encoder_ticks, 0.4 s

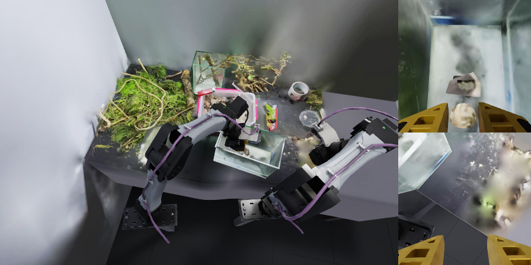R joints -61 75 76 -89 -16 -81, 139 -387 218, 26 9 -96, 35 -94 0, 32. L joints -48 118 93 -48 32 59, 240 -166 108, -23 -54 -81, -93 38 1, 21. Camera -104 45 891, 47 -3 -88, -7 -100 0
1357,2898,2912,1040,1868,1130,32,1501,3394,3107,1506,2413,2719,21

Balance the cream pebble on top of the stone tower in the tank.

1357,2898,2912,1040,1868,1130,32,1487,3411,3095,1550,2439,2720,17
